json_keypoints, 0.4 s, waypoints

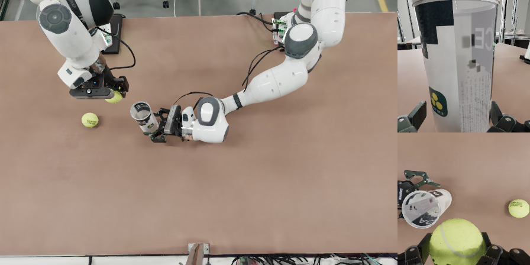R 447 -284 284, 0 0 -100, 2 -100 0, 68. L 479 -207 85, -21 -96 -21, -98 21 0, 85. Camera 864 34 1031, -34 -2 -94, 1 100 -2
{"right": {"points": [447.6, -284.0, 403.9, 446.4, -239.9, 284.0, 447.7, -327.6, 283.8]}, "left": {"points": [504.5, -92.4, 109.5, 428.1, -195.9, 84.9, 530.8, -218.3, 84.8]}}

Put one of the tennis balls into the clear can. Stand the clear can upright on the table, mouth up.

{"right": {"points": [448.1, -283.8, 403.7, 447.2, -259.9, 283.7, 448.0, -307.6, 283.7]}, "left": {"points": [506.3, -93.1, 117.1, 429.7, -197.0, 94.4, 532.7, -219.4, 93.9]}}
